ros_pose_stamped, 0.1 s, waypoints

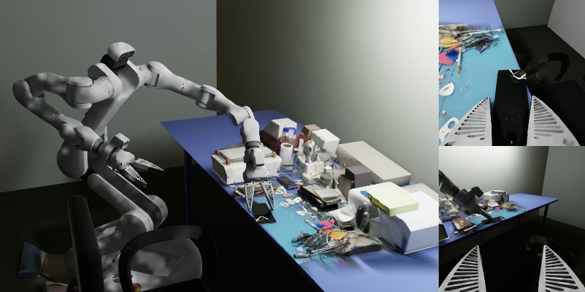R 281 -268 134, 93 -3 -37, -3 -100 0, 119. L 682 -149 19, 33 -58 -74, -87 -49 0, 79. Camera 1066 -1665 841, -32 88 -34, 94 34 0
right_pose: {position: {x: 0.2813, y: -0.2682, z: 0.1337}, orientation: {x: 0.827, y: -0.012, z: 0.562, w: 0.011}}
right_gripper: {position: 0.1193}
left_pose: {position: {x: 0.6821, y: -0.1493, z: 0.0194}, orientation: {x: 0.807, y: -0.470, z: 0.311, w: 0.179}}
left_gripper: {position: 0.0793}

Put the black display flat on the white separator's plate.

right_gripper: {position: 0.1190}
left_pose: {position: {x: 0.6821, y: -0.1493, z: 0.0194}, orientation: {x: 0.807, y: -0.469, z: 0.310, w: 0.180}}
left_gripper: {position: 0.0802}
